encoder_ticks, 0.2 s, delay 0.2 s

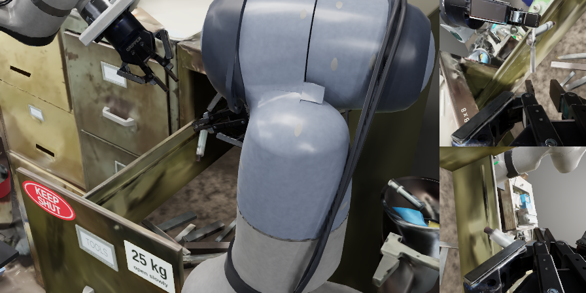R joints 17 -5 3 -136 70 99 -24, 330 -19 1423, -42 83 -36, 11 44 89, 7. L joints -23 -29 2 -148 -59 130 -26, 382 98 1461, 8 -76 -65, -61 48 -63, 26. Camera -412 -583 1983, 69 48 -55, 57 -82 0
2237,1995,2086,500,2843,3176,1777,7,1782,1715,2068,360,1381,3525,1748,26

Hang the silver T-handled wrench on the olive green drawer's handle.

2229,1994,2075,507,2887,3136,1803,0,1766,1735,2052,378,1346,3542,1730,26
